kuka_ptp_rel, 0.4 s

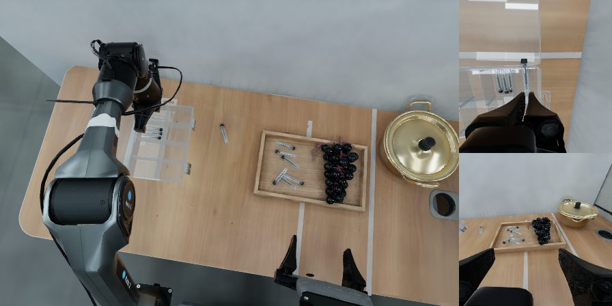R joints 1 8 0 -11 21 14, 180 -163 131, 92 -3 -39, -6 -100 -5, 99. L joints 9 123 -99 0 68 -82, 435 241 67, 6 1 -100, 100 4 6, 8. Camera 165 8 750, 27 5 -96, 18 -98 0

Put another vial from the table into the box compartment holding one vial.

L: PTP_REL {A1 -0.15, A2 2.19, A3 0.16, A4 -0.06, A5 -0.80, A6 -0.02}
L: GRIP(2.4)
